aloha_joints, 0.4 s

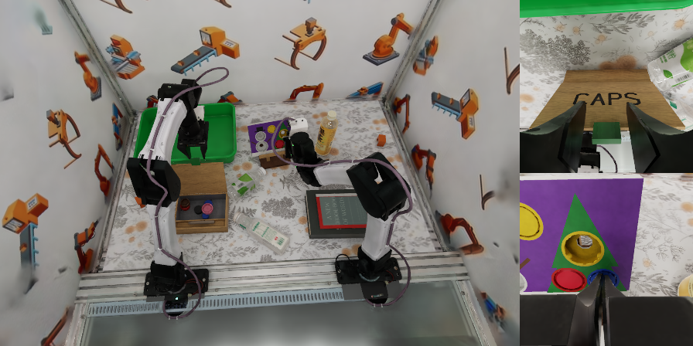R joints 31 107 54 35 22 8, 464 -100 100, 95 13 -30, 13 -99 0, 0. L joints -11 122 128 -92 -2 -9, 377 230 173, 7 0 -100, -2 -100 0, 44. Camera -193 27 950, 52 -1 -85, -5 -100 -2
[-0.200, 2.130, 2.233, -1.598, -0.036, -0.153, 0.46, 0.541, 1.861, 0.940, 0.602, 0.380, 0.142, 0.00]

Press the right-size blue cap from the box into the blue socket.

[-0.200, 2.130, 2.233, -1.598, -0.036, -0.153, 0.47, 0.541, 1.861, 0.938, 0.575, 0.381, 0.143, 0.00]
